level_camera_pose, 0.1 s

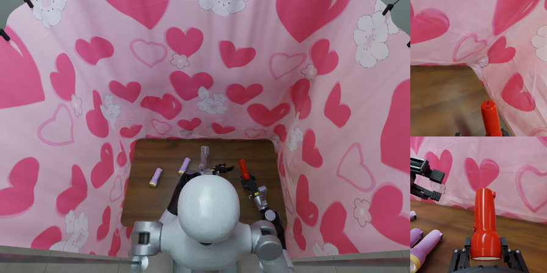R 255 1257 466, -39 -1 92, 92 0 39, 45. L 139 1184 501, 79 39 47, 60 -64 -48, 65. Camera 1364, 0 86 51, 100 0 0
R564814367461499592592500539045 L535796375579539547560436452065

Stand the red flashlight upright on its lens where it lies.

R562813368459492591591499541034 L537796375579541546561436452064
